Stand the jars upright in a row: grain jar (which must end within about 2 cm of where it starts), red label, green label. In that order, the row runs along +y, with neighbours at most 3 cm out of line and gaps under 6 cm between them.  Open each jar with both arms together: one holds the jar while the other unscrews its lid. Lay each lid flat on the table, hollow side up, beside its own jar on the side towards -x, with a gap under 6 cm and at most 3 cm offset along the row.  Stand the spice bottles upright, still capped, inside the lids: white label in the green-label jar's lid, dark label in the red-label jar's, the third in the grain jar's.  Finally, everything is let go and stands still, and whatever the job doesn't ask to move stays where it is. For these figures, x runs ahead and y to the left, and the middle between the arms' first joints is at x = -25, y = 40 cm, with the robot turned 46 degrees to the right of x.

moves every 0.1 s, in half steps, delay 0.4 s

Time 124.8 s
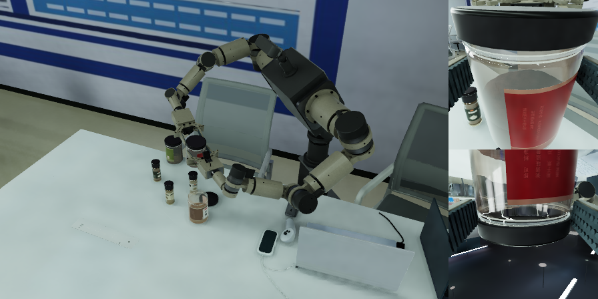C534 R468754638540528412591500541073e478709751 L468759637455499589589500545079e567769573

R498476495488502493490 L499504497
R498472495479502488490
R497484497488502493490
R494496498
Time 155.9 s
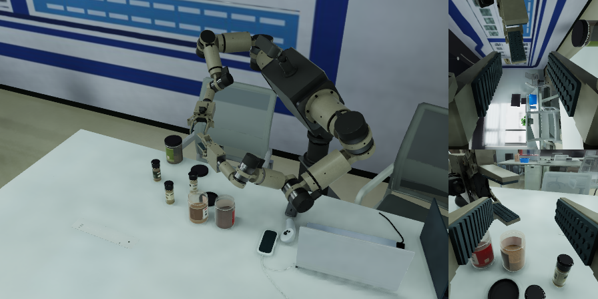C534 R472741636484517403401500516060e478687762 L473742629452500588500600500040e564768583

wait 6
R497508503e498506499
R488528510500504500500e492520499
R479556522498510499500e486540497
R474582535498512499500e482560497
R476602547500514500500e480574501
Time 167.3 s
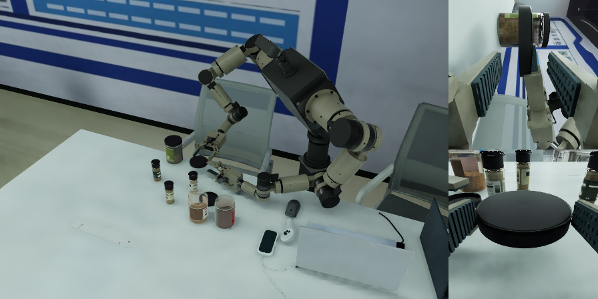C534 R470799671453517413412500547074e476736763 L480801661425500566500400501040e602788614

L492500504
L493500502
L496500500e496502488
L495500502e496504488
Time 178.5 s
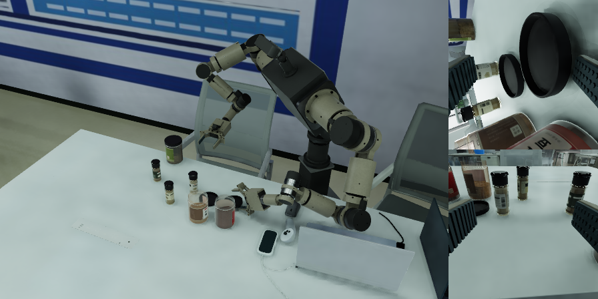C534 R476789682453517413412500547075e473730768 L511806609444553563536585461076e615786561

L511496489
L509496488
L508488490
L507478492
L505474491
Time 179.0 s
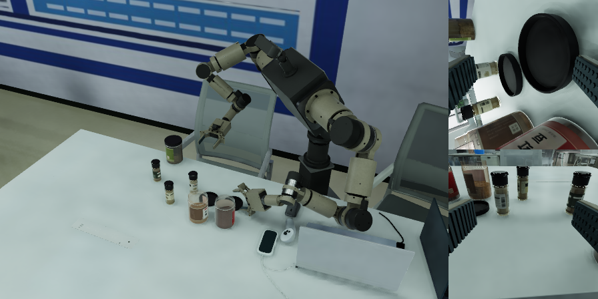C534 R476789682453517413412500547075e473730768 L512806608444553563536585461076e616786560

L505474491
L505474493
L505478493
L503488497
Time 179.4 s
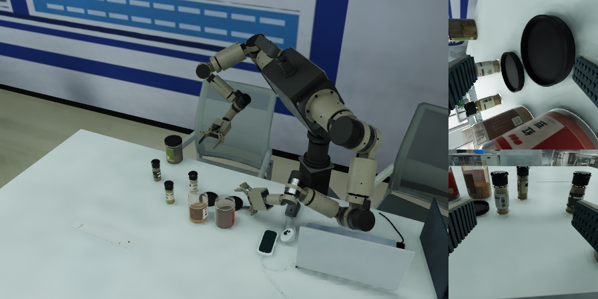C534 R476789682453517413412500547075e473730768 L514803606444553563536585461076e617785558

hold
hold
hold
R499502502501498503500e501500498
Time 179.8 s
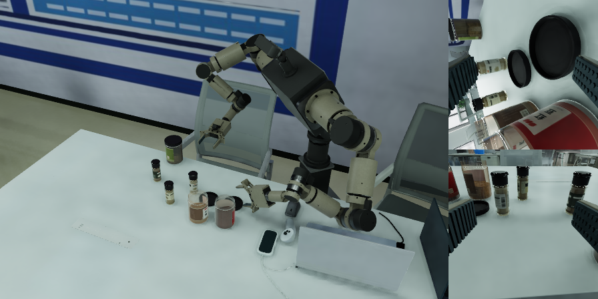C534 R476789682453517413412500547075e473730768 L515798605444553563536585461076e617784556

R499504504508494514500e500492496
R495506507519490530500e501480492
R491508512526484546500e500470487
R485510518530478556500e501460485
R476510525536476565500e502450484
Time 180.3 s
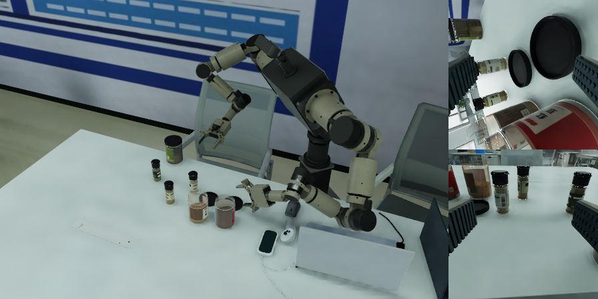C534 R476789683454517413411497546075e473729767 L515798605444553563536585461076e617784556

R465508530540474570500e504446484
R457506535542472576500e506444485
R446500542543474580500e509444486
R441494544542474577500e511446487
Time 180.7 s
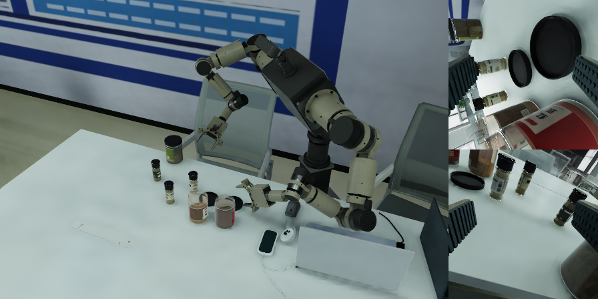C534 R473791686459519411415455529075e473722765 L515798605444553563536585461076e617784556

R436488545540474575500e512448490
R435484544536478569500e512454492
R438480541533482561500e511460493
R448480536529484549500e510464495
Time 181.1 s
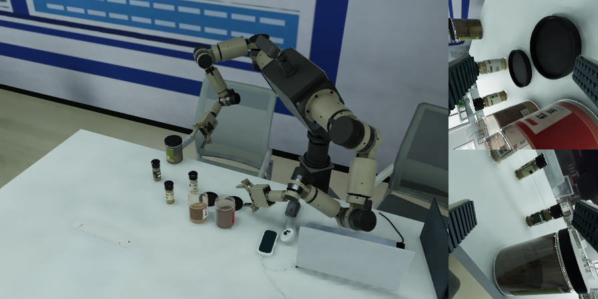C534 R461792696465527411461409488075e475709761 L515798605444553563536585461076e617784556

R460482528520488537500e508474496
R475488516511494521500e505486498
R492496505504498506500e503494499
hold
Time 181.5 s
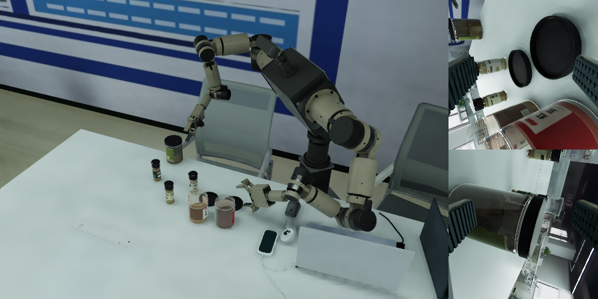C534 R448788704464533413509408461075e477701760 L515798605444553563536585461076e617784556

hold
hold
hold
hold
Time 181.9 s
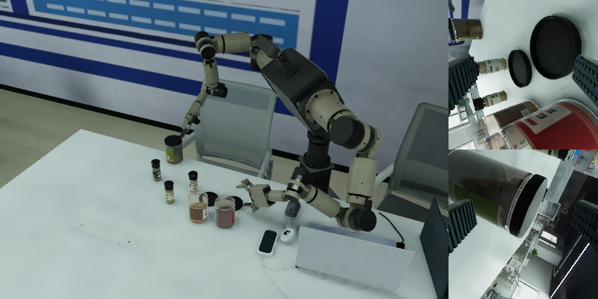C534 R445786706463534414518411457075e478698759 L515798605444553563536585461076e617784556

R496502499507494515500
R495504496513490528500
R496506494512488530500
R496506494512488530500
R497506497515488529500
R497506497513488528500
R495504496512488530500
R495506496514488531500
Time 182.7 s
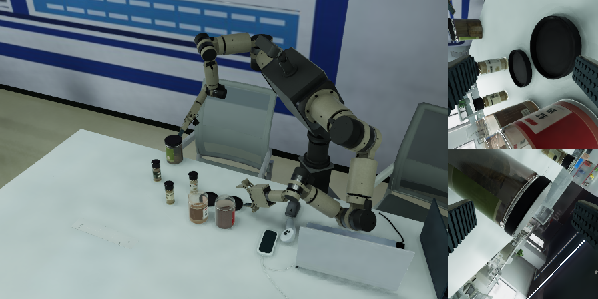C534 R444787705463534414539421452075e479700756 L515798605444553563536585461076e617784556

R496506494512488530500
R498506495513488528500
R495506496515488529500
R495504496512488530500
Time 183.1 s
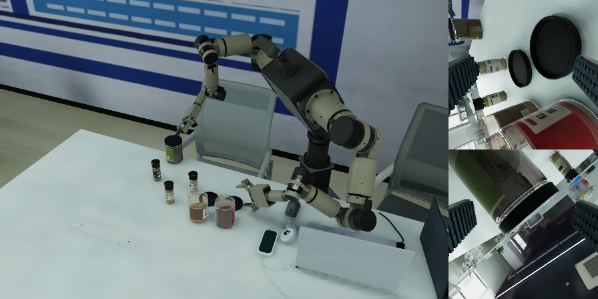C534 R443788705462534414560438449075e481702752 L515798605444553563536585461076e617784556

R498506495512488530500
R496506494514488531500
R496504494512488530500
R498506495513488528500
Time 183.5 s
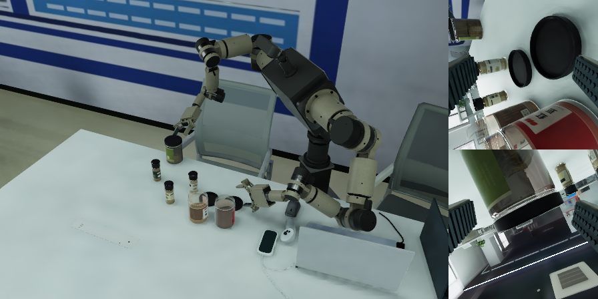C534 R442789704462534414577459450075e483704748 L515798605444553563536585461076e617784556

R495506492514488526500
R492504486512488526500
R493504485507494515500
R493502485
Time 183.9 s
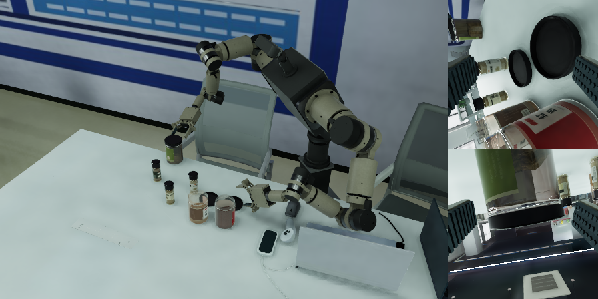C534 R441790702462534414588484455075e485707745 L515798605444553563536585461076e617784556

R493500485
R493500485
R496500488
R498500495e495496509
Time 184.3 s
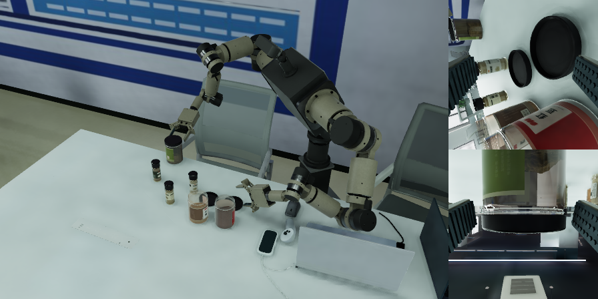C534 R439791699463535414592500460075e487709742 L515798605444553563536585461076e617784556

R501498498e493496508
R500498500498500499460
R500500500500500500460
R500500500500500500460
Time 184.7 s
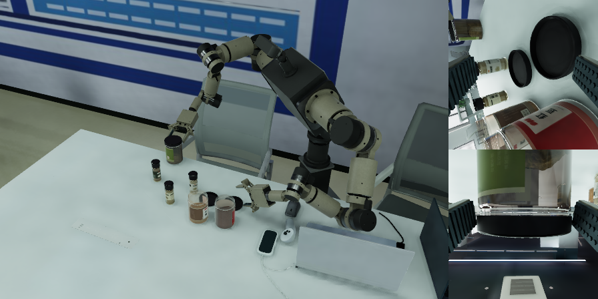C534 R438791697463535414592500460075e487708742 L515798605444553563536585461076e617784556

R500500500500500500460
R499500502500500500460
R500498500
R500494500
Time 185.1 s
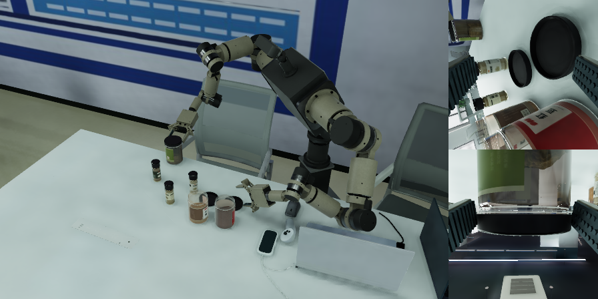C534 R438791697463534414592500460073e487708743 L515798605444553563536585461076e617784556

R500486500
R500478500
R500474500
R498472499
R498480499
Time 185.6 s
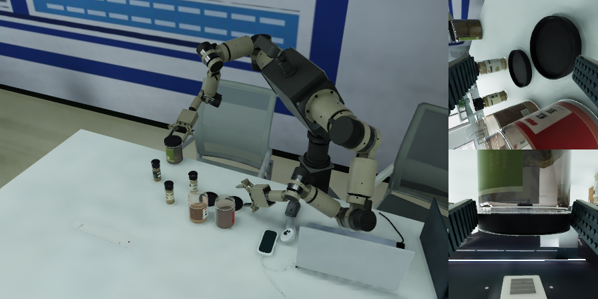C534 R438790697463534414592500460072e487707743 L515798605444553563536585461076e617784556

R500492500
hold
hold
hold
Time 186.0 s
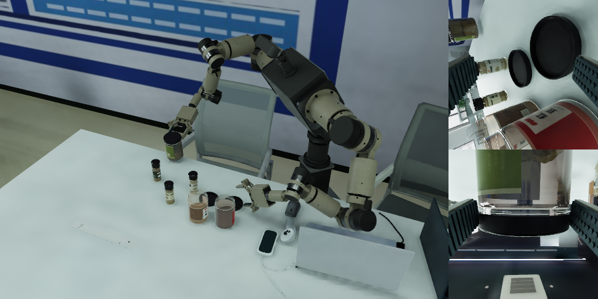C534 R438785697463534414592500460071e488703742 L515798605444553563536585461076e617784556

R500510500
R500520500
R500524500
R500520500
R500512500
R500510500
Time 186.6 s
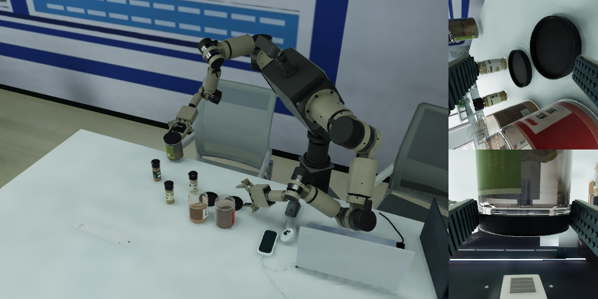C534 R438786697463534414592500460071e488703742 L515798605444553563536585461076e617784556

R500512500
R500508500
hold
R500500500500500500514
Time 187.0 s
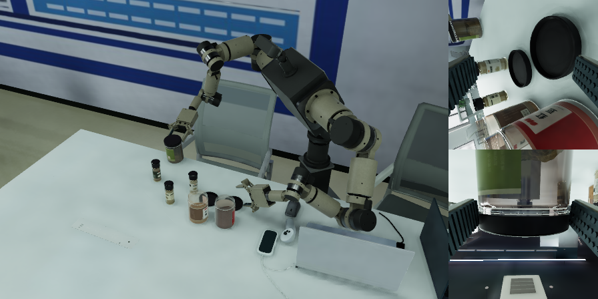C534 R438789697463534414592500460071e487707743 L515798605444553563536585461076e617784556

R500500500500500500507
R500500500500500500506
hold
hold
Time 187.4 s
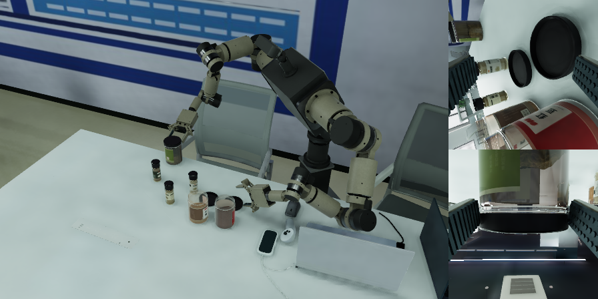C534 R438790697463534414592500460070e487708743 L515798605444553563536585461076e617784556

hold
hold
R499502497
R498502493
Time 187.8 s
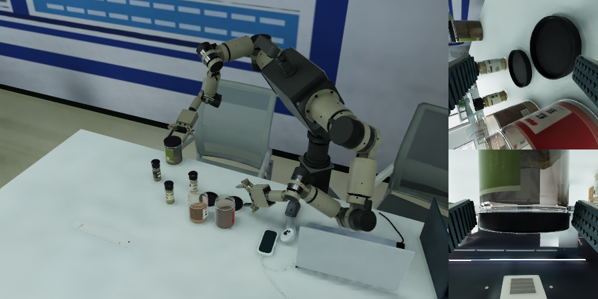C534 R438790697463534414592500460075e487708743 L515798605444553563536585461076e617784556

R500502496
hold
R500500500500500500460
R500500500500500500460
R500500500500500500460
R500500500500500500460
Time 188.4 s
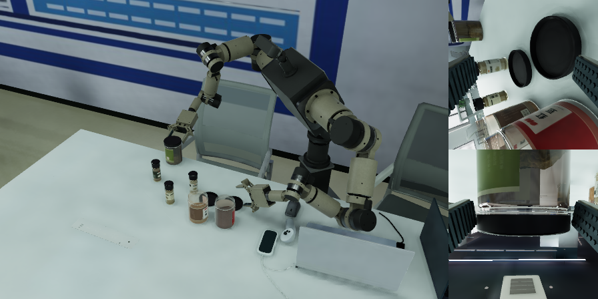C534 R438791696463534414592500460075e487708742 L515798605444553563536585461076e617784556

R500500500500500500460
R500496500
R500494500
R498486499
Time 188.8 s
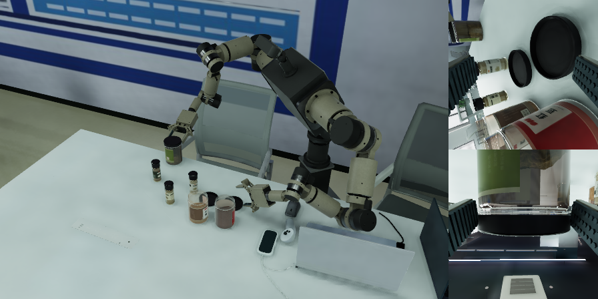C534 R438791696463534414592500460072e487708742 L515798605444553563536585461076e617784556

R500478500e497474507
R500474500e499470508
R498472499
R498482499
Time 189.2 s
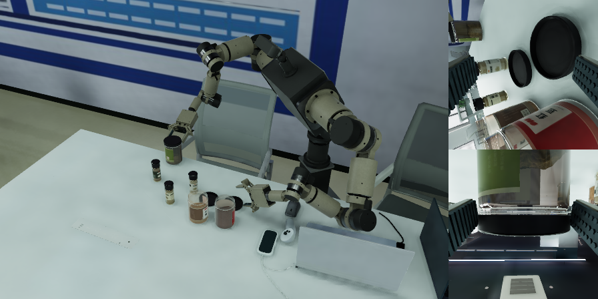C534 R438790696463534414592500460072e487707743 L515798605444553563536585461076e617784556

R498494499
hold
hold
hold
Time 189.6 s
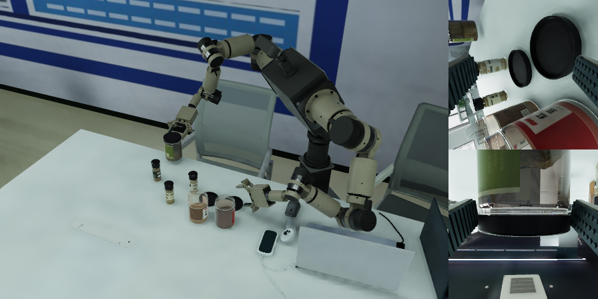C534 R438784696463534414592500460072e487702743 L515798605444553563536585461076e617784556

R505494491 L495492502510494495500
R511490481 L489482507522488491500
R511492483 L491484507519492494500
R510490485 L492486505519492494500
R511486481 L487484506524488492500
R508490484 L490488505517490494500
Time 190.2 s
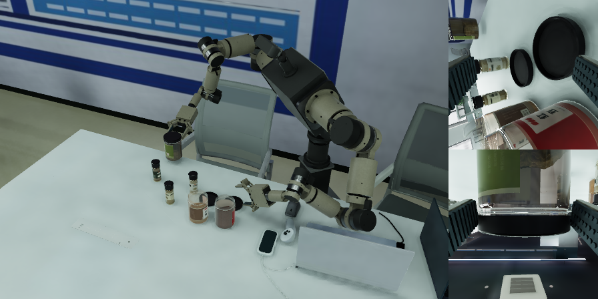C534 R438784695463534414592500460072e488701742 L514796605443551565539586467076e617784557

R508490484e500482504 L491488507518490492500
R511488481e502476505 L488484508525488490500
R508488484 L491488507519492494500
R510490485 L491488507517492494500
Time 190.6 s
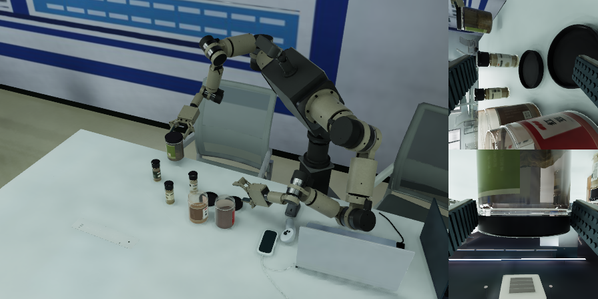C534 R441782691463534414592500460072e491698740 L512793607440543568545588484076e617785560

R513488481 L488484510522488491500
R510490485 L490488509519490494500
R510490485e498482510 L490488509520490492500
R511488481500498500490e498478512 L488486510525488490500
